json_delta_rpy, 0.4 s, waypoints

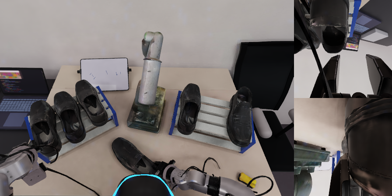R 235 -49 59, 51 53 -68, -74 67 -3, 7. L 237 384 264, 60 43 -68, -55 84 5, 35. Camera 1 3 837, 61 -3 -79, -2 -100 2

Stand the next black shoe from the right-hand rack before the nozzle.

{"right": {"position": {"x": -0.9, "y": 0.5, "z": 3.1}, "rotation": {"roll": 0.1, "pitch": 0.0, "yaw": 0.5}, "grip": 0.45}, "left": {"position": {"x": 0.0, "y": -0.1, "z": 0.1}}}
